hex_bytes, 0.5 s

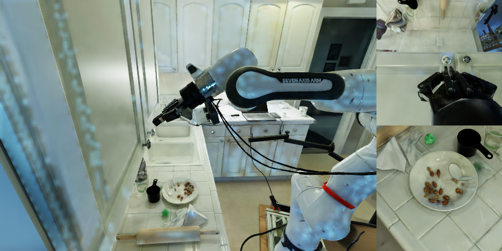R -101 229 545, -82 58 -5, 5 -1 -100, 12. Camera 792, 0 41 91, 100 0 0

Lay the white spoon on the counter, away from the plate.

A136678AA84196286AAD0
